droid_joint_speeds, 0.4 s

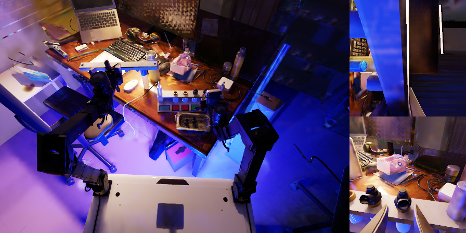R joints 18 103 35 67 8 1, 450 -168 116, 98 21 -6, 21 -98 0, 35. L joints -8 80 55 27 0 -89, 460 249 286, 99 -10 -1, 1 1 100, 17. Camera -177 -36 839, 56 3 -83, 5 -100 -1

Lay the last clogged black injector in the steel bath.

[-0.01, 0.11, 0.13, -0.02, -0.01, -0.01, 0.60, 0.00, 0.00, 0.00, 0.00, 0.00, 0.00, 1.00]
